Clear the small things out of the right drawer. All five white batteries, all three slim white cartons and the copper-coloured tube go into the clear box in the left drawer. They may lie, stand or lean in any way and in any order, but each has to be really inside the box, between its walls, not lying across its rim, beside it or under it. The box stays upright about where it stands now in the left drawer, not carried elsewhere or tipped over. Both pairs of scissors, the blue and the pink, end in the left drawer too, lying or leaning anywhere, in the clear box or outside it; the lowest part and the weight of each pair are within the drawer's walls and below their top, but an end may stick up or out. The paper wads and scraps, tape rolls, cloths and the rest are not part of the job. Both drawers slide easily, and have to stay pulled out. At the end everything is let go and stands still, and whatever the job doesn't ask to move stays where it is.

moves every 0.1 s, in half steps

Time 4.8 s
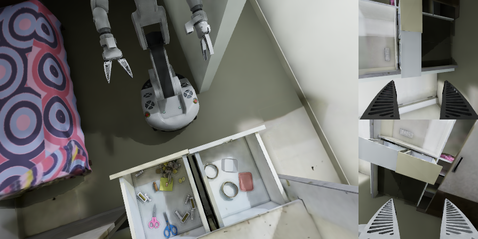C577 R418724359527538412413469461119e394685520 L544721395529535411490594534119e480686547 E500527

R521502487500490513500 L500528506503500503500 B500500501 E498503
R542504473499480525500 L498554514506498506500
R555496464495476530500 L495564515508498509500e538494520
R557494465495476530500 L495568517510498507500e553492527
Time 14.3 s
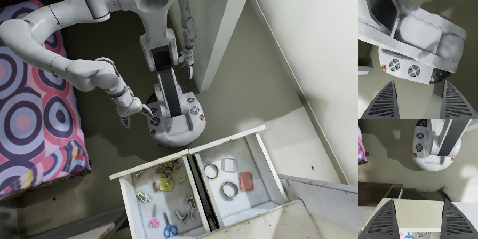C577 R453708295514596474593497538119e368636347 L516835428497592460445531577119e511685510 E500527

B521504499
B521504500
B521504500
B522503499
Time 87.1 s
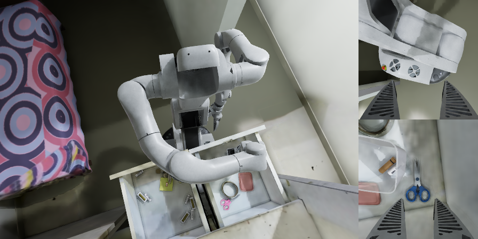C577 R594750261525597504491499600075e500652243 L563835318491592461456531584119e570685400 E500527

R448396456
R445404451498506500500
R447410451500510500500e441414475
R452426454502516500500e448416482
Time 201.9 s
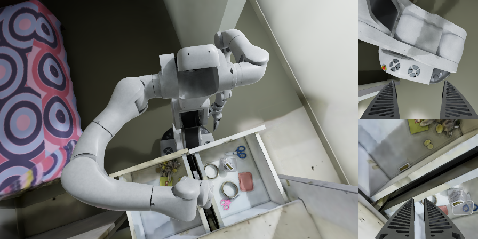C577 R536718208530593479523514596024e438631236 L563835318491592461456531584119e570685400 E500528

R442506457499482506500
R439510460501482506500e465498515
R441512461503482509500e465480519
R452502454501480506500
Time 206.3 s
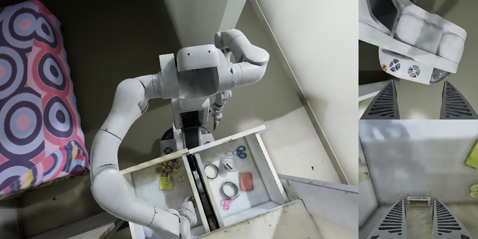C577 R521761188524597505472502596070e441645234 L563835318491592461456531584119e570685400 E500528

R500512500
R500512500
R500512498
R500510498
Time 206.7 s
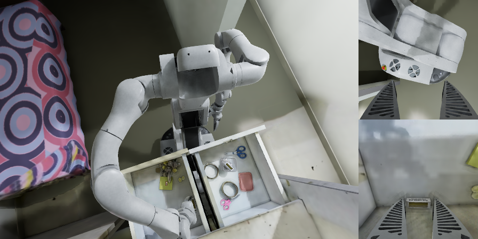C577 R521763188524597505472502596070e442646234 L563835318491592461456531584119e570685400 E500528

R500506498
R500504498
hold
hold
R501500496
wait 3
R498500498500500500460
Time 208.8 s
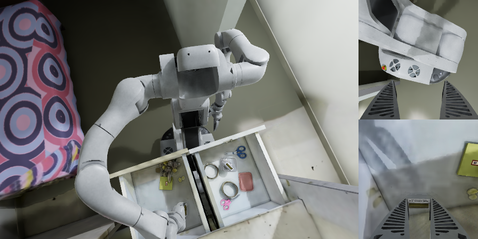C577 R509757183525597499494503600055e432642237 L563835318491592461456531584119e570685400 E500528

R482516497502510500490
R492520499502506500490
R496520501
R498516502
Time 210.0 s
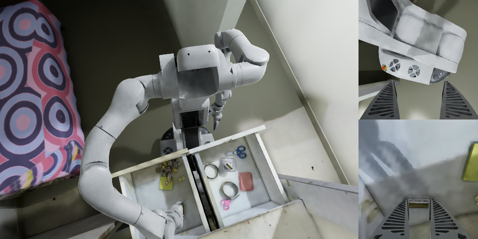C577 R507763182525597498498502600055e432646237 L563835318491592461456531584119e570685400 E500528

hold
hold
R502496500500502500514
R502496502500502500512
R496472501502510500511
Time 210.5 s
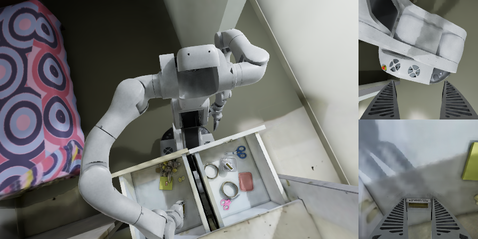C577 R507763183525597499499502600063e432645237 L563835318491592461456531584119e570685400 E500528

R490448500504518503500
R491446495503528505500
R493458495505534505500
R492474499505536507500
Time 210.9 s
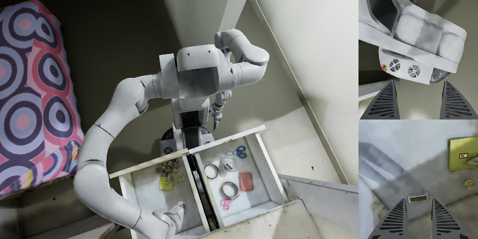C577 R506754182522597497520498598064e433642237 L563835318491592461456531584119e570685400 E500528

R494482497503536507500
R496488501503536507500
R495492503505536505500
R495492503505536505500
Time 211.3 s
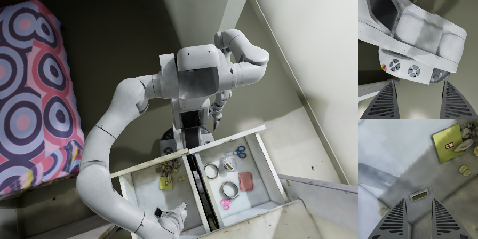C577 R506751182518598494545497589064e436643236 L563835318491592461456531584119e570685400 E500528

R495492503505536507500
R495492505505536507500
R497492504505536505500
R500492502503536505500e515482496
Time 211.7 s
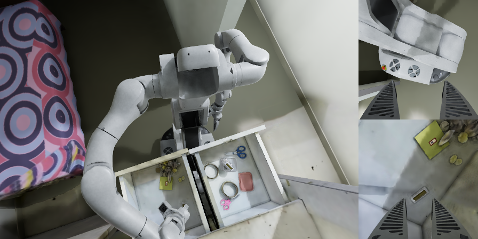C577 R506750183514599493565496576064e439644235 L563835318491592461456531584119e570685400 E500528

R502492500501536504500e510476498
R505486491497536504500
R503488492497536504500
R503490494499536504500
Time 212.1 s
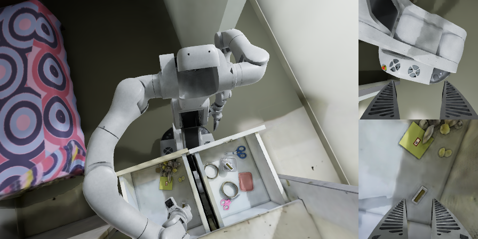C577 R506749184508599492585497553064e440641234 L563835318491592461456531584119e570685400 E500528

R507492497500534502500
R505492497498536502500
R504492501499536504500
R504490501499536504500
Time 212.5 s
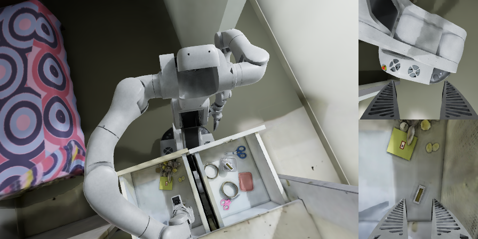C577 R507748184504599490596499529064e440639234 L563835318491592461456531584119e570685400 E500528

R506492499499536504500
R502496498500520502500
hold
hold
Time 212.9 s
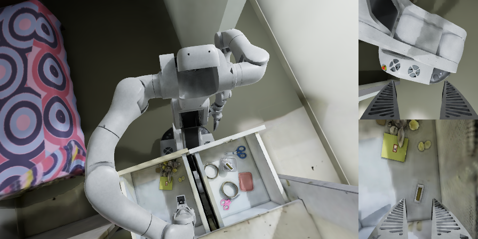C577 R508747184502599490598500517064e441638234 L563835318491592461456531584119e570685400 E500528

hold
R500522500498506500480
R502544498498510500480
R500538500500506500492
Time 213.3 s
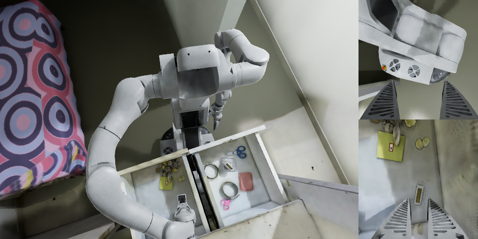C577 R508752184501599489599500513043e441640234 L563835318491592461456531584119e570685400 E500528

R500534500
R499536494
R499536496
R498528498
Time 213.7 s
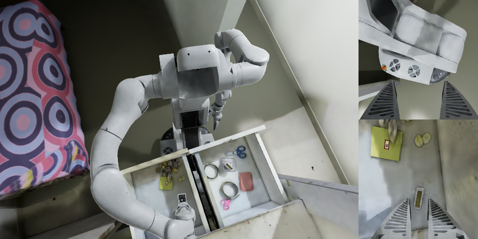C577 R508757183501599489599500513044e442643234 L563835318491592461456531584119e570685400 E500528

R498522498
R498520498
R500518498
R498516498
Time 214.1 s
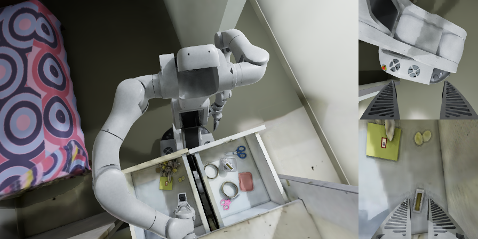C577 R508761183501599489599500513044e443645234 L563835318491592461456531584119e570685400 E500528

R498514498
R498514498
R498514498e498518502
R498512498e498516502
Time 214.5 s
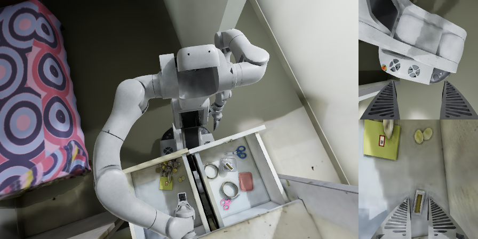C577 R508763183501599489599500513044e443647234 L563835318491592461456531584119e570685400 E500528

R498506500
hold
hold
hold
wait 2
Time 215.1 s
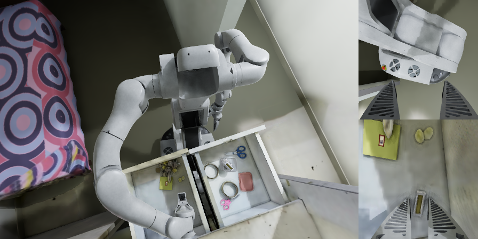C577 R508764183501599489599500513044e443648234 L563835318491592461456531584119e570685400 E500528

hold
hold
R502500500500500500460
R500500500500500500460
R500500500500500500476
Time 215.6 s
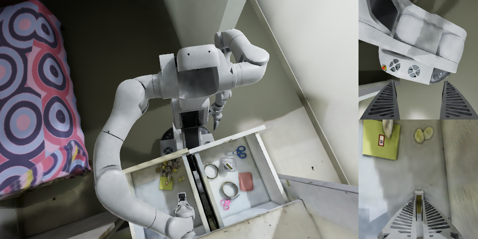C577 R508764183501599489599500513013e443648234 L563835318491592461456531584119e570685400 E500528

R500500500500500500487
R500500500500500500487
R500500500500500500487
R500452502
R501404504500496500490
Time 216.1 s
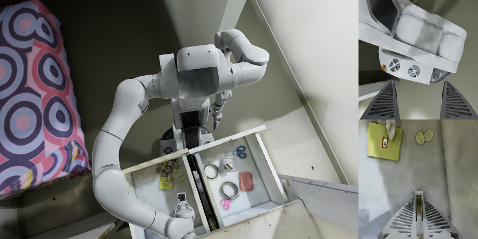C577 R507762183500599489599501513013e443647234 L563835318491592461456531584119e570685400 E500528

R508376503500490500490
R508374503502488500490
R520376515502486500490
R529380523500486500490
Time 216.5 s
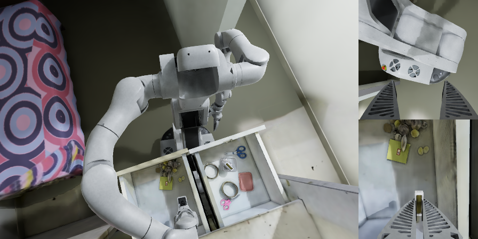C577 R510735186501600491598501521013e442634234 L563835318491592461456531584119e570685400 E500528

R541404535500486500490
R548426542502486500490
R551450548502486502490
R551466548502486502490e538448506
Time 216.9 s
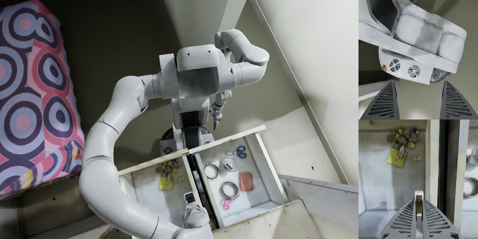C577 R519722194501600492595502530013e447625235 L563835318491592461456531584119e570685400 E500528

R551478550502486500490e540448506
R551480548502486500490
R552490555504486503490
R554496555502486502490
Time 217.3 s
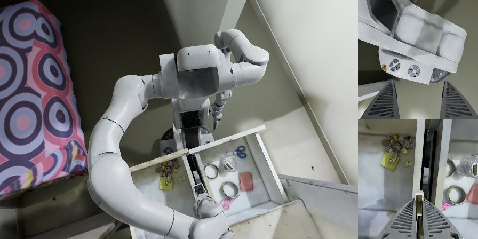C577 R529719203501600493592502539013e454619236 L563835318491592461456531584119e570685400 E500528

R554498555502486500490e543472507
R552500555504486501490e547470509
R551500552502486502490
R550502554502486502490
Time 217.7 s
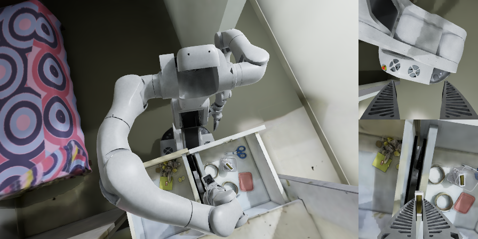C577 R539720213500600495588502548013e463615236 L563835318491592461456531584119e570685400 E500528

R554504557504488501490
R552508555504488501490
R551512552502488500490
R552514555504488501490e551496510
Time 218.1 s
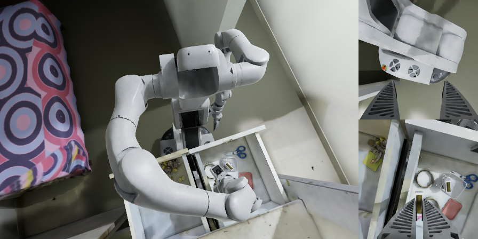C577 R550721224501600496583501556013e472615237 L563835318491592461456531584119e570685400 E500528

R552516556504486501490e555500510
R549516552502486502490
R550516554504486501490
R548520556504486501490
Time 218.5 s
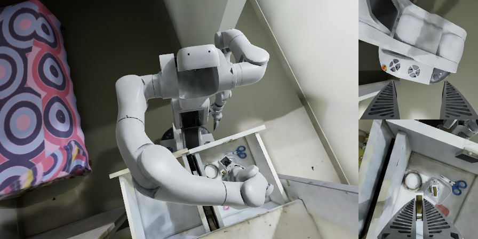C577 R560724233501600498578501563013e482617239 L563835318491592461456531584119e570685400 E500528

R528514539504492501490
R525514532502494500490
R527514532502492500490
R529516533502492500490
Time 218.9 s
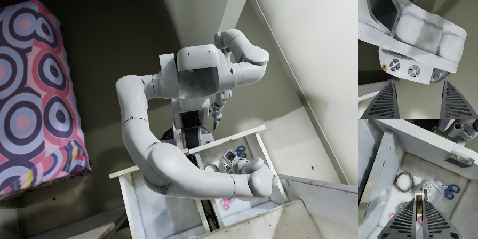C577 R566727239501600499574500567013e488620240 L563835318491592461456531584119e570685400 E500528

R519510521502494500490
R512514516
R510516514502496500490
R510516512
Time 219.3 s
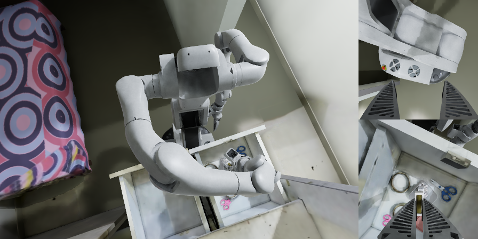C577 R569729242500600500573500569013e491622241 L563835318491592461456531584119e570685400 E500528

R508514511
R507512509
R507510507500498500490
R507510505
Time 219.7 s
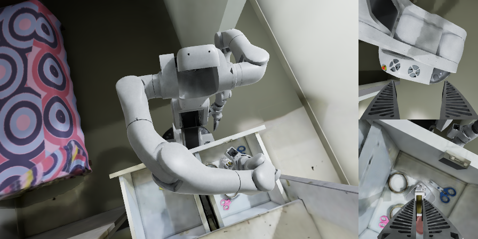C577 R570731244500600500572500570013e493624241 L563835318491592461456531584119e570685400 E500528

R507510507
R505510505500498500490
R504506503
R502504502
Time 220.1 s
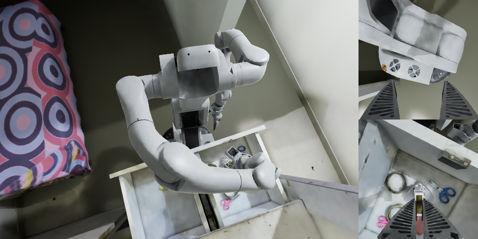C577 R571733244500600500571500570013e494625241 L563835318491592461456531584119e570685400 E500528

hold
hold
R500516502
R500530500502498500490
R498534498
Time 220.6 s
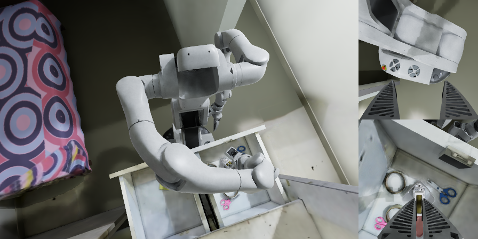C577 R571735244501600500571499571013e494626241 L563835318491592461456531584119e570685400 E500528

R498520502
R497516504e499526494
R498518500e499530494
R498518502
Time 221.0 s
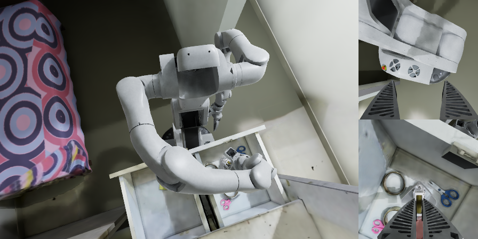C577 R571739244500600501570500571013e494631240 L563835318491592461456531584119e570685400 E500528

R500514502
R500512500
R500512500
R498514500
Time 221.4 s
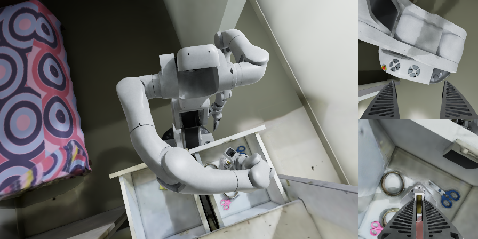C577 R571742244500600501570499571013e494633240 L563835318491592461456531584119e570685400 E500528

R498514498
R498508500
R498504500e500512498
Re500512498
